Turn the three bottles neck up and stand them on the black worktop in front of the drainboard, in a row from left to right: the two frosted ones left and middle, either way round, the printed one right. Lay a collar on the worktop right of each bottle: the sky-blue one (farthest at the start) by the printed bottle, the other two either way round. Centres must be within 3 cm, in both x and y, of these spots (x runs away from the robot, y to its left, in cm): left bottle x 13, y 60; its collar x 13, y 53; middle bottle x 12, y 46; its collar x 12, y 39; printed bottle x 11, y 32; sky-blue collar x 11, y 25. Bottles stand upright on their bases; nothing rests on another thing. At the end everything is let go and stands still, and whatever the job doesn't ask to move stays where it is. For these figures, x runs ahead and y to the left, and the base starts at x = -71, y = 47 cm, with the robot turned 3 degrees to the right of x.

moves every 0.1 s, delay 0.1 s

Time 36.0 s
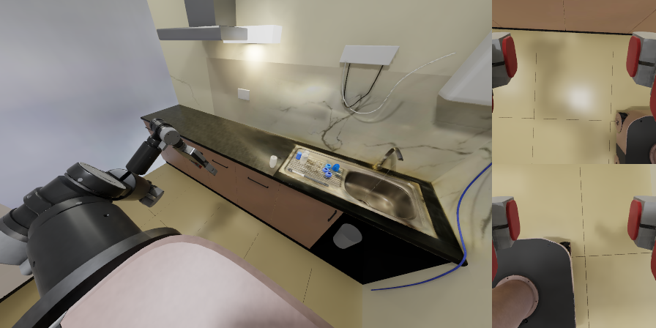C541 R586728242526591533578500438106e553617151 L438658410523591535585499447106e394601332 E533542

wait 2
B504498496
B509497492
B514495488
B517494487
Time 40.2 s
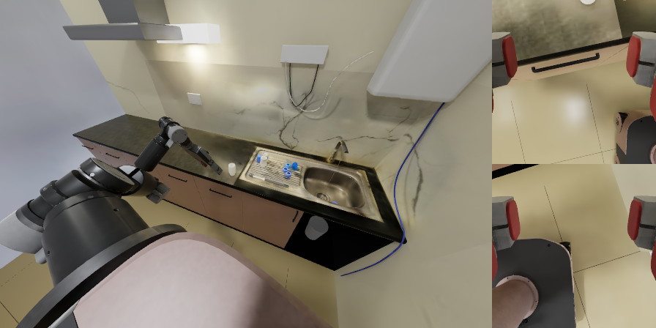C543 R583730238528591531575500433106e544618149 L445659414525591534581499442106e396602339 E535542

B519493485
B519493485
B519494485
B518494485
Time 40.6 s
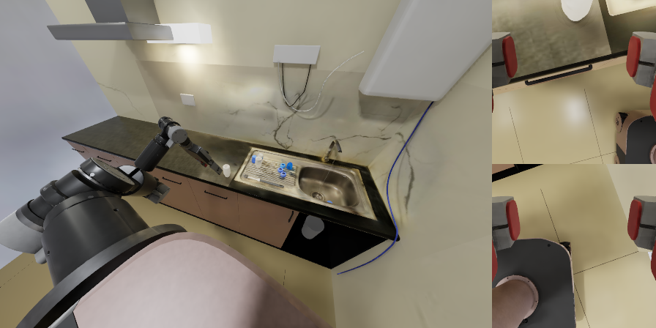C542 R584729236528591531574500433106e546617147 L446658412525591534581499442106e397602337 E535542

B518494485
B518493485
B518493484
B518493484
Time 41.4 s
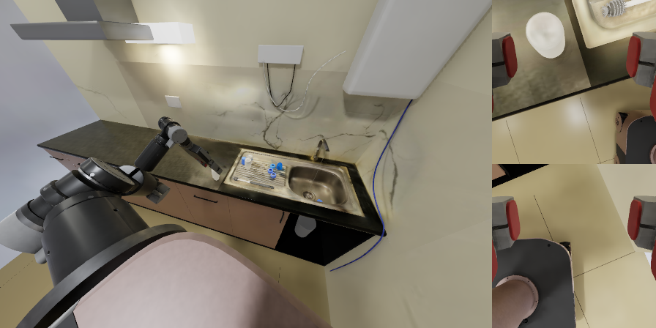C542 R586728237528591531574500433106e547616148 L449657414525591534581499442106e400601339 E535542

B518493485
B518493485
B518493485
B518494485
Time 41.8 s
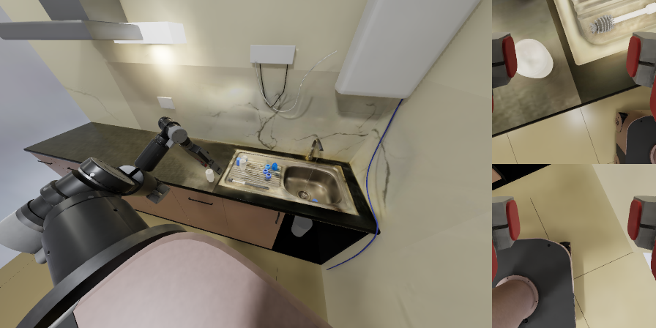C542 R586727239528591531574500433106e548616150 L449657416525591534581499442106e400600340 E535542

B518494485
B518494485
B519494485
B519494484
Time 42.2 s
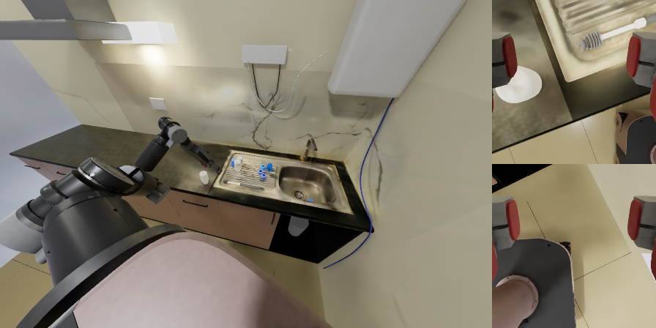C542 R585726239528591531574500433106e546614151 L447655416525591534581499442106e398599341 E535542

B519494485
B518494485
B518493485
B518493485
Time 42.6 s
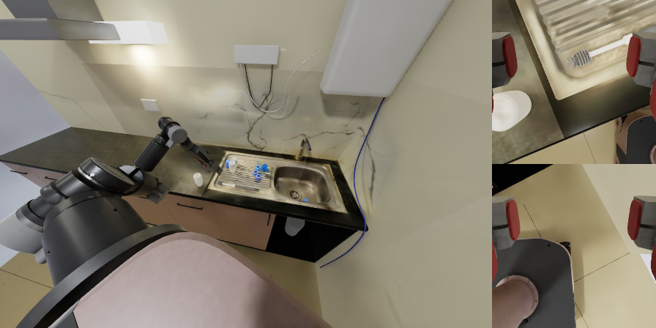C542 R589725243528591531575500434106e551614154 L449655419524591534582499443106e401598343 E535542

B518493484
B519494484
B519494485
B519494485
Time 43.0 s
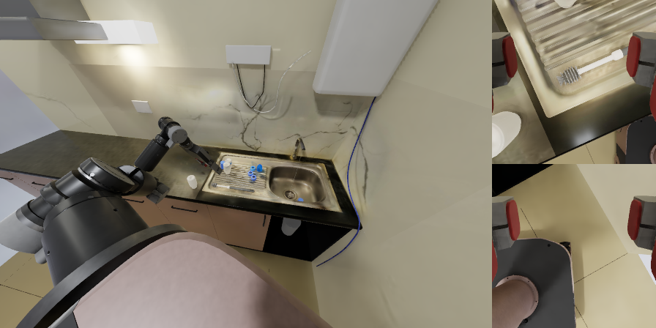C543 R587734233528591531574500433106e548622145 L449663410525591534581499442106e400606335 E535542

B519494485
B518494485
B518494485
B518494485
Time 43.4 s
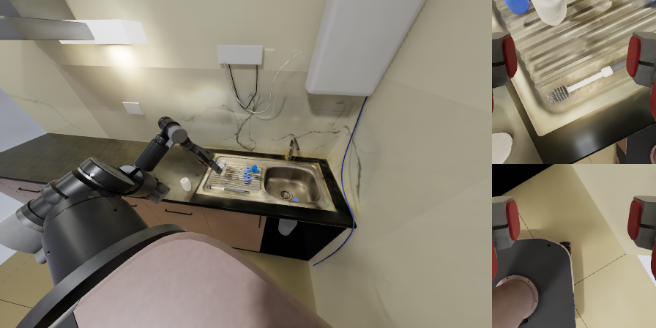C541 R586726240528591531575500433106e548614151 L448655416525591534581499442106e400599341 E535542

B518494485
B519494484
B519494484
B519494485
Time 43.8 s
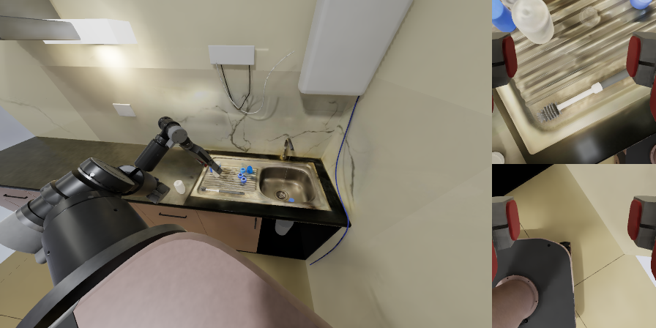C542 R586727236528591531574500433106e547616148 L450656414525591534581499441106e400600339 E535542

B518493485
B518493485
B518493485
B518494485
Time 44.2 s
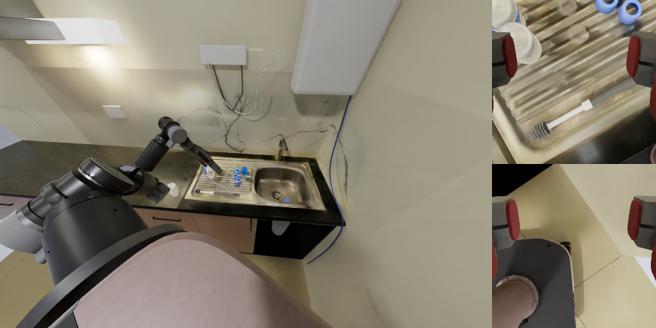C542 R587726238528591531574500433106e548615150 L449656415525591534581499442106e400599340 E535542

B519494485
B519494484
B519494484
B519494485
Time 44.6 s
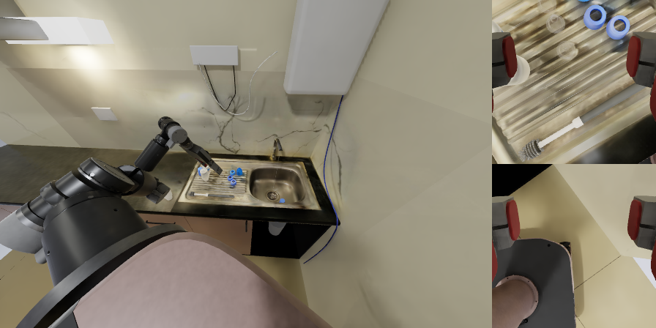C542 R586727239528591531574500433106e548616150 L449657415525591534581499442106e400600340 E535542

B518494485
B518494485
B518494485
B518494484
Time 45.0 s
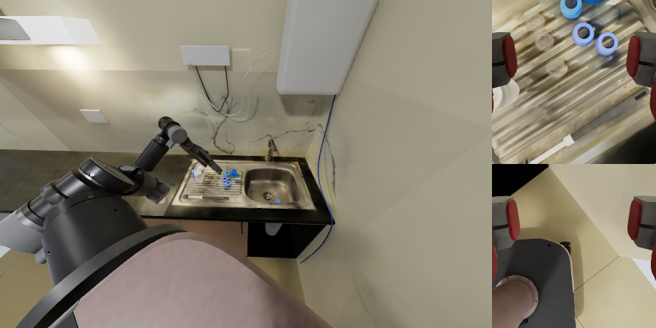C541 R585727235528591531575500433106e547616146 L447657412525591534581499442106e398600336 E535542

B519494484
B519494485
B519494485
B518494485
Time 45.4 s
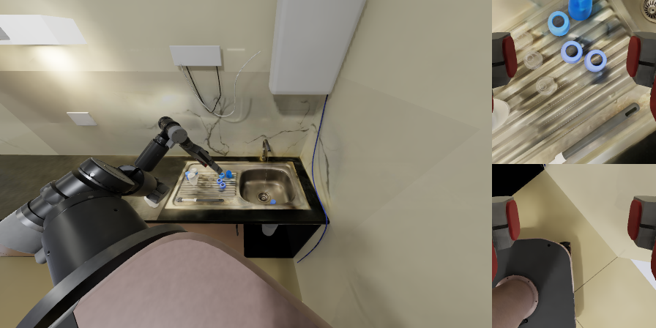C543 R588724239528591531574500433106e549612151 L450653416525591534581499442106e401597341 E535542

B518494485
B518494485
B518494485
B519494485
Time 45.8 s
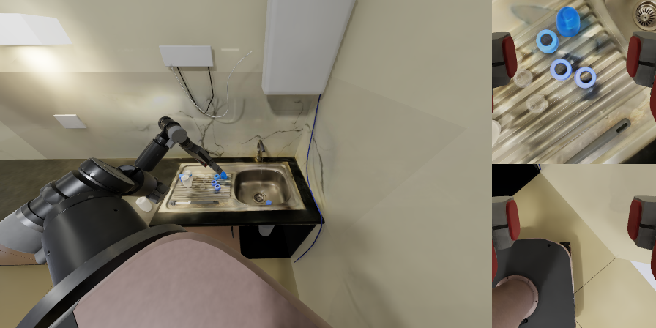C543 R587726237528591531574500433106e549615148 L450656414525591534581499442106e401599338 E535542

B514496489
B509498493
B505499496
hold
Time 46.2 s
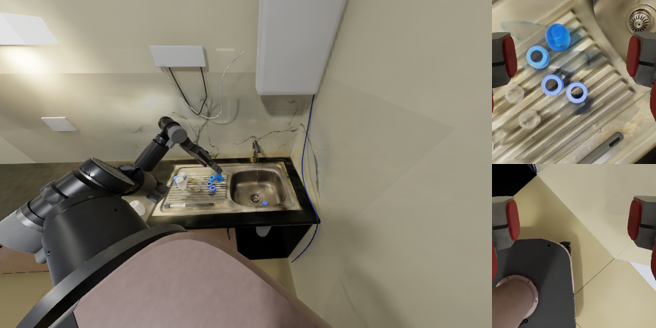C542 R586729238528591531575500434106e549617149 L447658413525591534582499443106e399601337 E535542

hold
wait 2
L499501499499498500500
L499502499499496500500
L496506496499486501500
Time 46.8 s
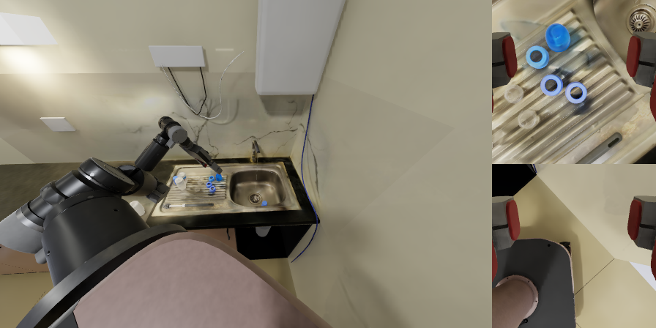C542 R586729238528591531575500434106e549617149 L445658413521591535586499449106e401602337 E535542

L493510493497477501500
L494513490496473501500
L492514490496469501500
L493514491496469500500
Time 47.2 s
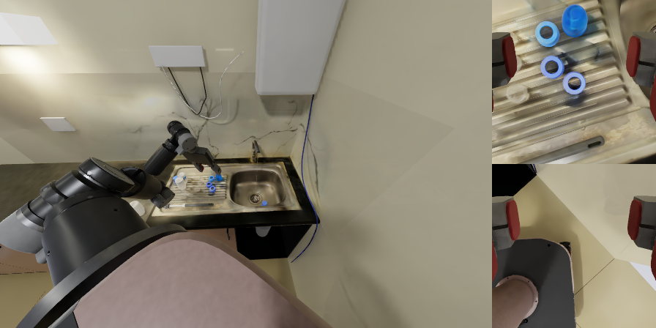C542 R586729238528591531575500434106e549617148 L441664409504594535600499491106e409606336 E535542

L493515490496468500500
L493515491496469500500
L493515491496470499500
L494517495497477499500
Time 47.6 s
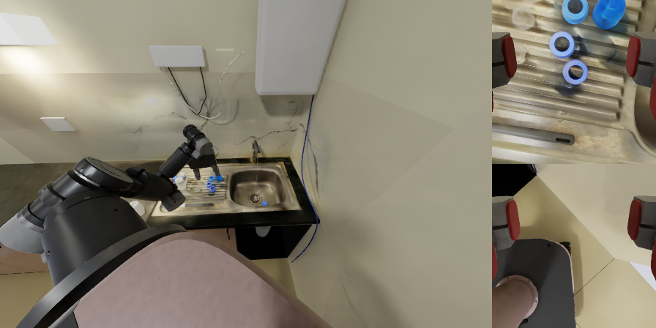C542 R586729238528591531575500434106e549617148 L438670405491595529594499533106e418608336 E535542

L495520498498484499500
L497514500499491499500
L498508501
L499503501
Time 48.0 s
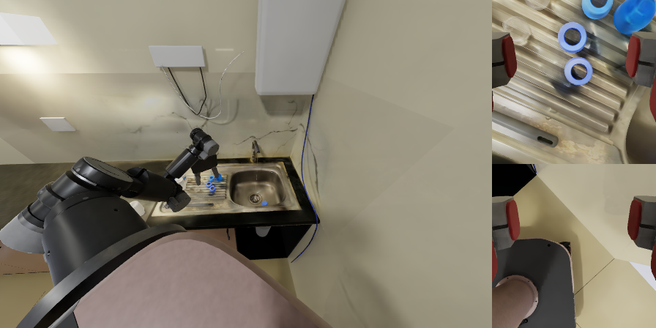C542 R586729238528591531575500434106e549617148 L436676405488596525588499547106e422608336 E535542

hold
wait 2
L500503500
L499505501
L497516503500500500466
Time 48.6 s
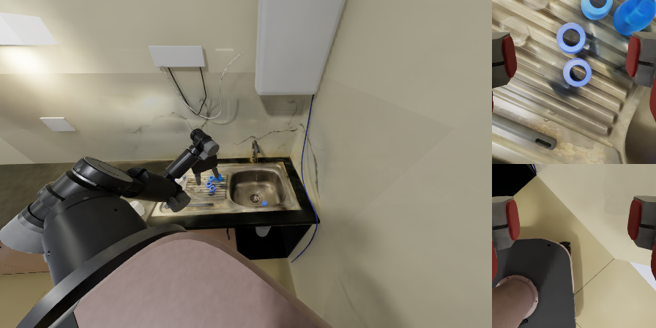C542 R586729238528591531575500434106e549617148 L436677406488596525588499547106e421609335 E535542

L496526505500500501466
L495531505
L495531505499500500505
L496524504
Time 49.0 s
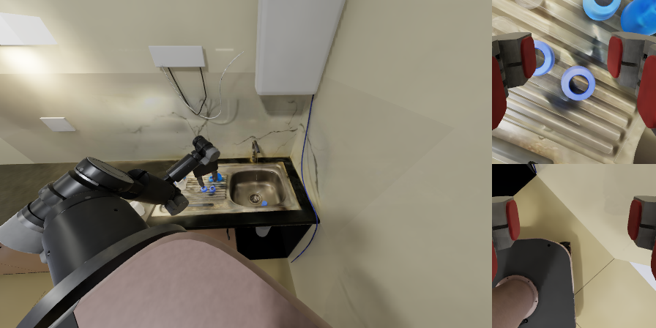C542 R586729238528591531575500434106e549617148 L435691409488596525588499548072e420611334 E535542

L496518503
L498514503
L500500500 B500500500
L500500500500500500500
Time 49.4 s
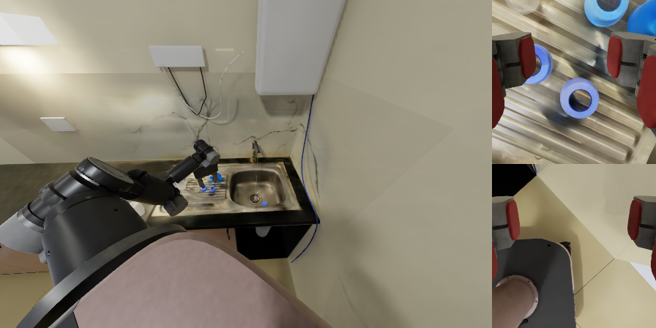C542 R586729238528591531575500434106e549617148 L434691410487596525588499548072e419611333 E535542

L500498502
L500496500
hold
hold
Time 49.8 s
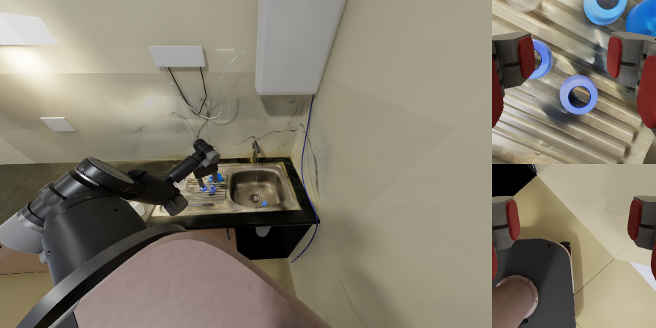C542 R586729238528591531575500434106e549617148 L434691410488596526588499547072e420611333 E535542

hold
L500497499
L501494499
L502483497500498500500
L502472495501496500500
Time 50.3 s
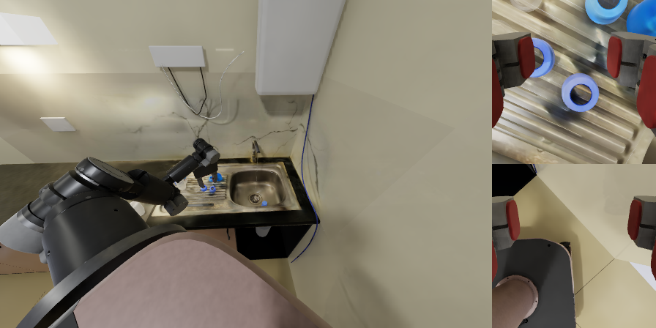C542 R586729238528591531575500434106e549617148 L434688409487596525587499548072e421610334 E535542

L503473493502488501535
L504477491503480501535
L504481489503475502511
L503485488503472503500
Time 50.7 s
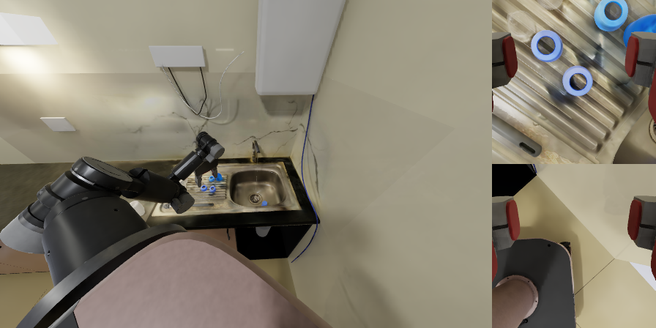C542 R586729238528591531575500434106e549617148 L435677404476594523566499575106e431607335 E535542

L504488488502474503500
L503490489502475503500
L500498493501483502500
L498507498500491501500
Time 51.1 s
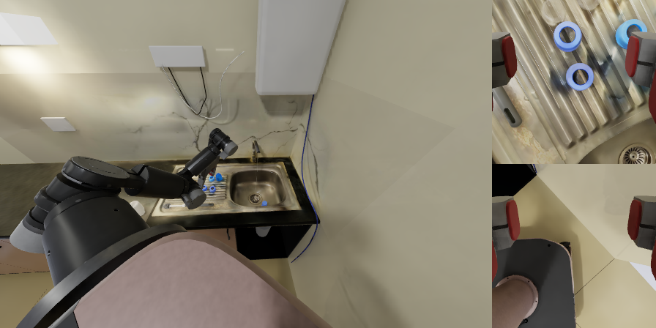C542 R586729237528591531575500434106e549617148 L436674400467593516542499591106e440604337 E535542

L497507500500496501500
L499503500
L499502500
hold
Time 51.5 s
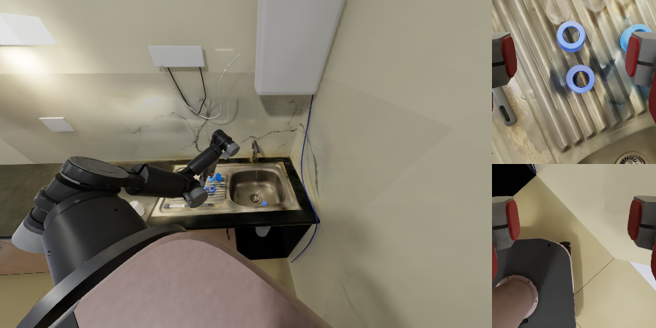C542 R586729238528591531575500434106e549617148 L434676400465593515537499593106e441603337 E535542

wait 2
L499502500
L498504501
L494515502500499500466
L490526503500499500466
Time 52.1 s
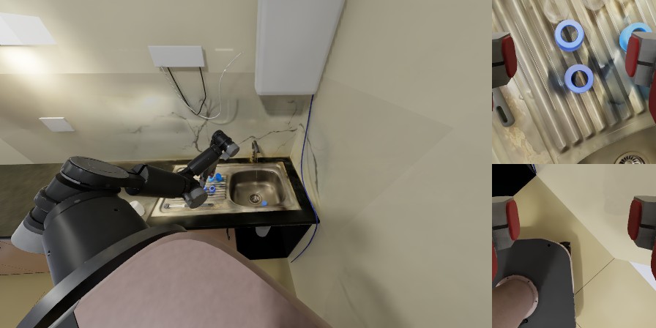C542 R586729238528591531575500434106e549617148 L433681402465593515538499593073e439604336 E535542

L487530502
L487529502
L489523502
L491518501
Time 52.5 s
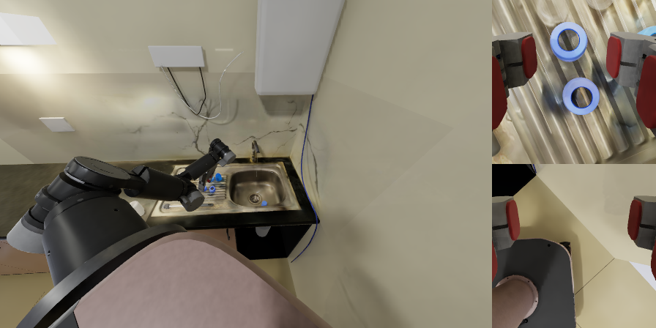C542 R586729238528591531575500434106e549617148 L429691403465593515537499593071e437607335 E535542

L493514501
L495512501
L497507501
L498503500
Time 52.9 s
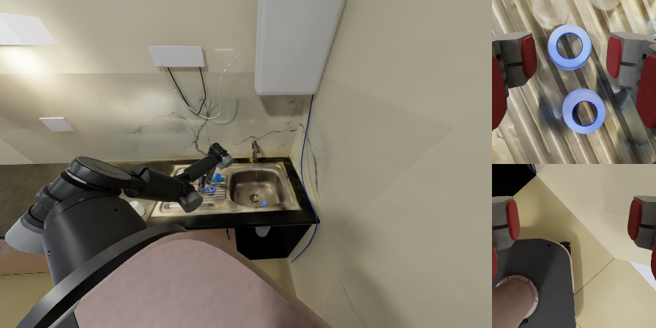C542 R586729238528591531575500434106e549617148 L427696403465592515537499593071e435608334 E535542

hold
L499501500
L500501500500500500468
L500500500500500500468
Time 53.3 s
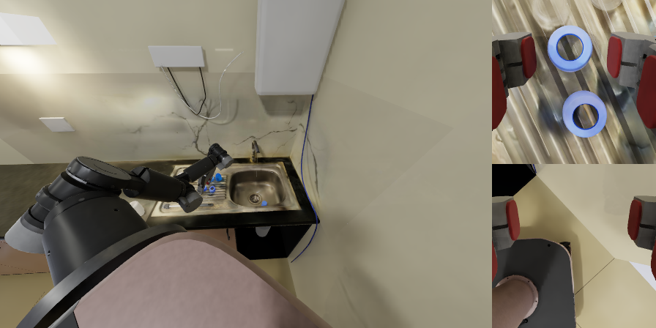C542 R586729237528591531575500434106e549617148 L427696404465592516538498593045e435608334 E535542

L498501499
hold
hold
hold
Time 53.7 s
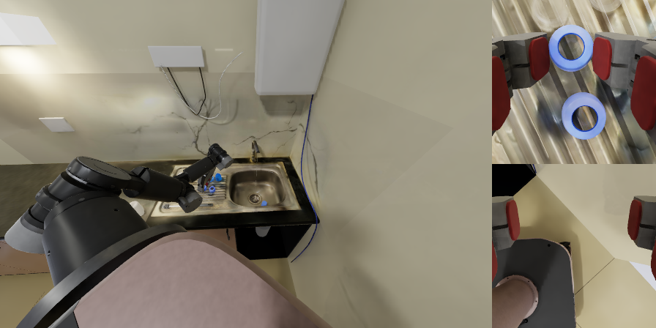C542 R586729238528591531575500434106e549617148 L426696404465592515537499593040e435608334 E535542

L503493499
L506485498
L510475497
L512468496
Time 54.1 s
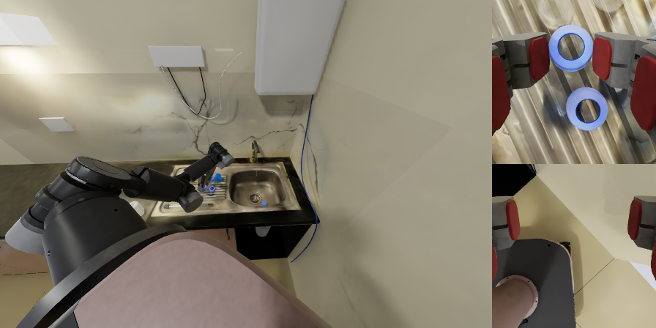C542 R586729238528591531575500434106e549617148 L428691402465592514536500593040e436607335 E535542

L511473497
L509480498
L504490499
L501498500
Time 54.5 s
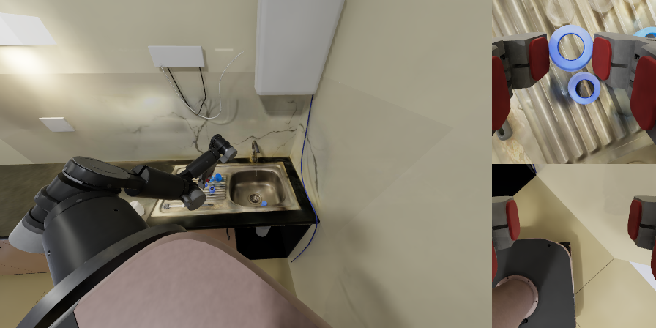C542 R586729238528591531575500434106e549617148 L431682401465593514536499593040e439605335 E535542

hold
hold
L500500500500502500500
L500500500500504500500
L499501499500513500500
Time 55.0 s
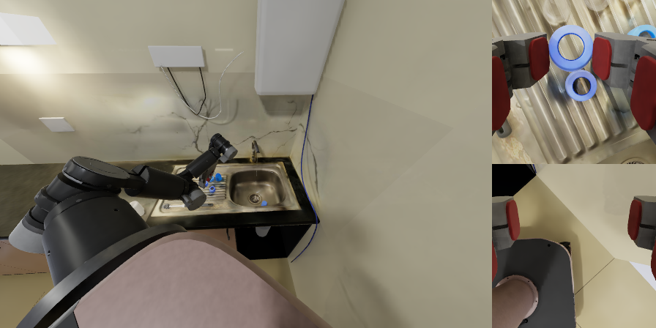C542 R586729238528591531575500434106e549617148 L432682401466593516539499592040e437607334 E535542

L499501498500522500500
L498501496500527500500
L498501496500531500500
L497502496500532500500
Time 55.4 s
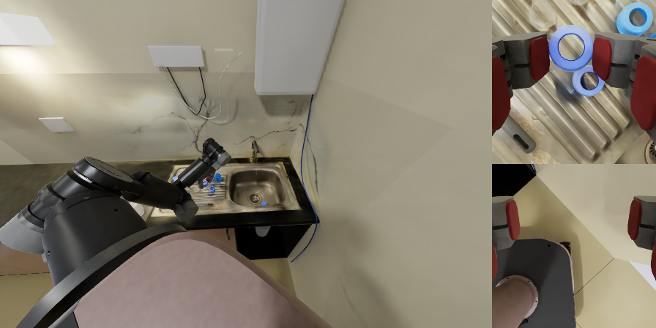C542 R586729238528591531575500434106e549617148 L432681400475593528572498569040e428614328 E535542

L497502496500532500500
L496501496500531501500
L496501495500531501500
L496501496500531500500
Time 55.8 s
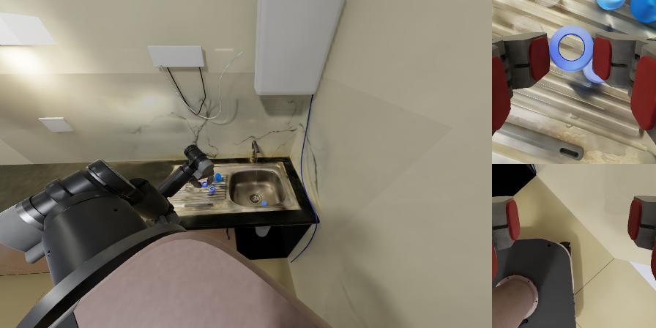C542 R586729238528591531575500434106e549617149 L431682399491593537596499527040e411619320 E535542

L495501496500531500500
L496500496500532500500
L495500497500531501500e469491489
L495500497500531501500e474489492
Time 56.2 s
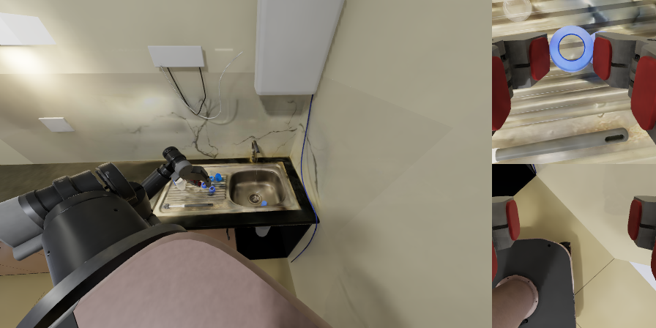C542 R586729238528591532575500434106e549617149 L431682398510593537597499477040e394616315 E535542

L497500497501531500500
L496501487500531500500
L495502477500531501500
L496504462500531501500
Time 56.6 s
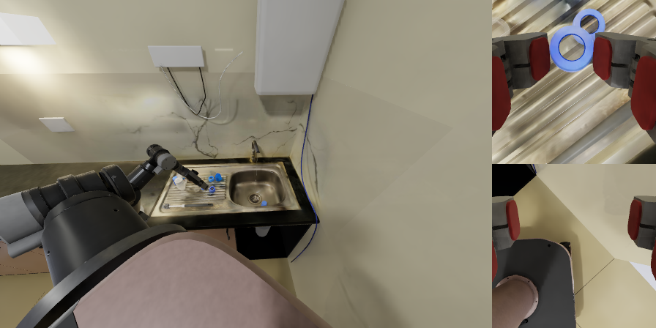C542 R586729238528591532575500434106e549617149 L430683392526592528575499434040e384611311 E535542

L497506449500531500500
L498508442500531500500
L497508442500531501500
L497507442500531500500
